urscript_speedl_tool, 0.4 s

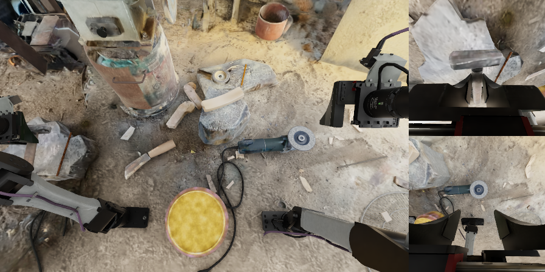R 353 410 197, 0 89 46, 100 1 -1, 87. L -636 586 204, 4 97 22, 99 -7 15, 26. Camera 704, -1 94 35, 100 1 0

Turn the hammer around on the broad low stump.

speedl(in_tool([0.000, 0.000, 0.000, 0.00, 0.00, 0.00]), a=5) # right
rq_move(0) # right
speedl(in_tool([-0.006, 0.004, 0.035, -0.03, -0.02, 0.09]), a=5) # left
rq_move(214) # left
